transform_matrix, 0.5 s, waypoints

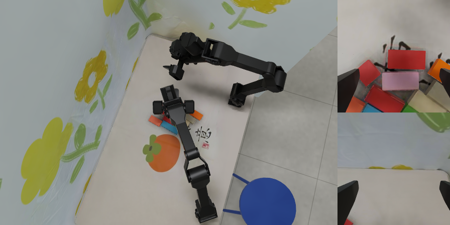R 355 -278 294, 77 1 -63, 1 -100 -1, 86. L 288 -137 84, 11 -33 -94, -94 -33 0, 86. Camera 204 155 1316, 7 -20 -98, -95 -31 -1
right matrix: 0.633 0.011 0.774 0.355 0.003 -1.000 0.012 -0.278 0.774 -0.006 -0.633 0.294; gripper: 0.086
left matrix: 0.312 -0.944 0.109 0.288 -0.886 -0.330 -0.325 -0.137 0.343 0.005 -0.939 0.084; gripper: 0.086

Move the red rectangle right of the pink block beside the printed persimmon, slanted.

right matrix: 0.632 0.011 0.775 0.355 0.003 -1.000 0.012 -0.278 0.775 -0.005 -0.632 0.294
left matrix: 0.289 -0.952 0.098 0.279 -0.897 -0.306 -0.320 -0.147 0.335 0.005 -0.942 0.077
